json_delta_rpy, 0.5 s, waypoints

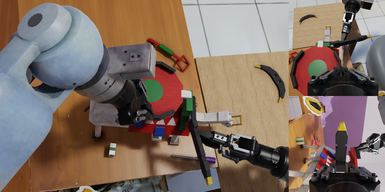R 449 -18 189, 35 94 -1, 5 0 100, 26. L 475 100 258, -5 -50 -86, -99 11 0, 7. Camera 294 213 872, 34 -16 -93, -6 -99 14

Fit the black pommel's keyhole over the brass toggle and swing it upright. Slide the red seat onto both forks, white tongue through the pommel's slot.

{"right": {"position": {"x": 13.7, "y": -2.2, "z": 39.2}, "rotation": {"roll": 3.8, "pitch": 34.1, "yaw": 1.3}, "grip": 0.00}, "left": {"position": {"x": 0.1, "y": 0.1, "z": 0.0}, "grip": 0.00}}
